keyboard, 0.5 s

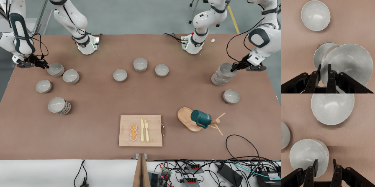R -843 959 614, 14 99 1, -99 14 -3, 40. L 722 866 523, -14 99 0, -99 -14 -5, 19. Camera 1047, 0 94 35, 100 0 0

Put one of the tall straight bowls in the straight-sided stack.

R> a1 w1 x1 L> d13 f16 w2 x19
